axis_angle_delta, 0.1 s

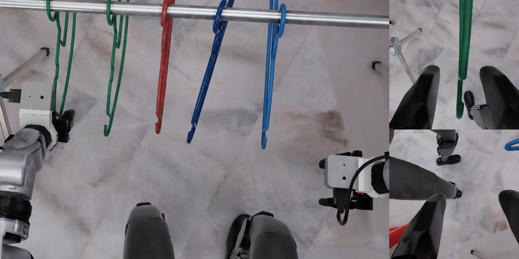R 201 -191 768, 0 61 -79, 100 -2 -2, 49. L 312 288 721, 60 -4 -80, -5 -100 1, 38. Camera 92 26 1706, 20 1 -98, 5 -100 0

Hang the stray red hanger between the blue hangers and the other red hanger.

right position: 0.0 0.0 0.0; gripper: 5.0
left position: -0.9 -0.1 1.4; rotation: -0.74 -0.67 0.05 0.6; gripper: 5.0
